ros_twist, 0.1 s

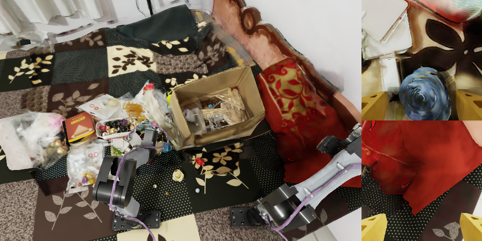R 169 -498 254, 37 -36 -86, -71 -71 -1, 69. L 322 271 -1, 45 46 -76, 70 -71 -1, 62. Camera -106 47 951, 53 0 -85, -2 -100 -2

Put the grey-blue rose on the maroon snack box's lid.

right_twist: {linear: {x: 0.000, y: 0.000, z: 0.000}, angular: {x: 0.00, y: 0.00, z: 0.00}}
right_gripper: {position: 0.069}
left_twist: {linear: {x: 0.021, y: -0.009, z: 0.038}, angular: {x: -0.02, y: -0.06, z: 0.06}}
left_gripper: {position: 0.058}
